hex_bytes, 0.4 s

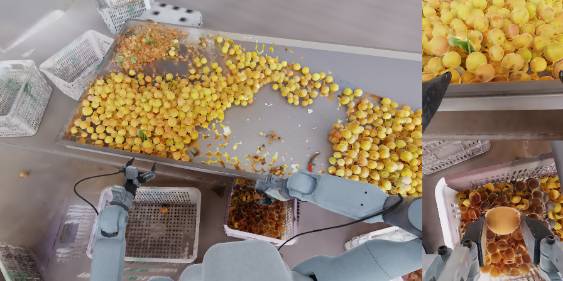R 190 1044 308, -35 93 14, 34 -1 94, 34. L -310 970 459, 19 29 94, 98 2 -20, 101. Camera 1492, -1 87 50, 100 1 0

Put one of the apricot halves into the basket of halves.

7887C78F5801802803BAF800800800800800800000
